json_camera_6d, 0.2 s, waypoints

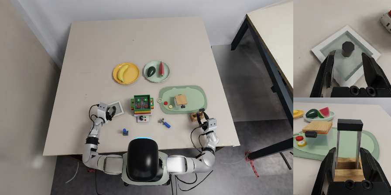R 335 102 1087, -25 -84 48, 97 -23 11, 37. L -226 80 1147, 36 -46 81, 91 36 -20, 41. Camera 1095, -1 -47 -88
{"right": {"position": [0.335, 0.102, 1.087], "rotation": [-0.019, -0.496, -0.868, 0.967, -0.229, 0.109], "gripper": 0.037}, "left": {"position": [-0.226, 0.080, 1.147], "rotation": [0.197, -0.811, -0.551, 0.910, 0.360, -0.205], "gripper": 0.041}}

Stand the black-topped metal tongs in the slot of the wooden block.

{"right": {"position": [0.332, 0.105, 1.092], "rotation": [-0.020, -0.509, -0.860, 0.964, -0.238, 0.118], "gripper": 0.033}, "left": {"position": [-0.226, 0.080, 1.147], "rotation": [0.197, -0.810, -0.552, 0.910, 0.361, -0.204], "gripper": 0.042}}
